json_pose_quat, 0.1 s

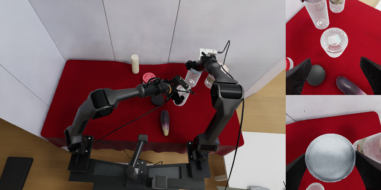R 478 -334 172, 52 -6 -85, -11 -99 0, 89. L 285 -191 183, 38 -49 -79, -80 -61 0, 99. Camera -195 -33 976, 50 3 -87, 5 -100 0
{"right": {"position": [0.478, -0.334, 0.172], "rotation": [0.017, 0.961, -0.054, 0.270], "gripper": 0.089}, "left": {"position": [0.285, -0.191, 0.183], "rotation": [0.144, 0.846, -0.420, 0.294], "gripper": 0.099}}

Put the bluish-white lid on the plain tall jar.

{"right": {"position": [0.476, -0.334, 0.167], "rotation": [0.011, 0.973, -0.056, 0.223], "gripper": 0.075}, "left": {"position": [0.285, -0.190, 0.183], "rotation": [0.143, 0.847, -0.419, 0.294], "gripper": 0.100}}
